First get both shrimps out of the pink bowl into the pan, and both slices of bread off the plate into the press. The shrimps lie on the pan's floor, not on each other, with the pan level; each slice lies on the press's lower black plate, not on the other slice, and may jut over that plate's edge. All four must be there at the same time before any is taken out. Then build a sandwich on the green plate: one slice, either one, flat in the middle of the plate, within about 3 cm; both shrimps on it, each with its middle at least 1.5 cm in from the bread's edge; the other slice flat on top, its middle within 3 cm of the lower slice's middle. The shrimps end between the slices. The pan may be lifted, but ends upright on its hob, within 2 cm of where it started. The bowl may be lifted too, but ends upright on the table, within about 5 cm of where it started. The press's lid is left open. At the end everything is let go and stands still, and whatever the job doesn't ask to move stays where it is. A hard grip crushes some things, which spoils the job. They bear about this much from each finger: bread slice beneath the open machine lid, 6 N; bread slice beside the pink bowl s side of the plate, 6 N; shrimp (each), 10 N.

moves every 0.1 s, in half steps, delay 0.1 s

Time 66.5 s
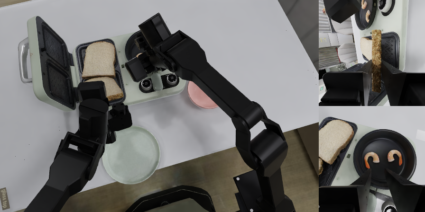C571 R491665346469582548584500554026 L458657309492557582504582443014

L510466476498508500500
L521476454496516499500
L528480435494522501500
L534512416493530503500
L538540406491534502500
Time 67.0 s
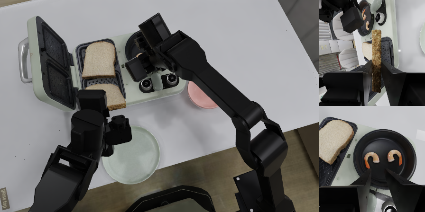C571 R491665346469582548584500554026 L462650298502560580497580441014

L542556401492538500500
L542552401492540500500
L538548406494538501500
L534540414494538501500
L525526436496528501500
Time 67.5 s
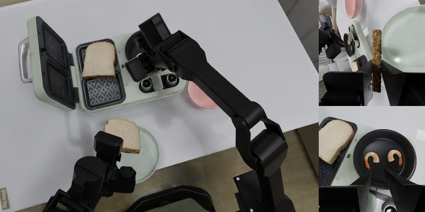C571 R491665346469582548584500554026 L471662274527565571477576439014

L516514457498518501500
L508502481500508500500
L503500495
hold
hold
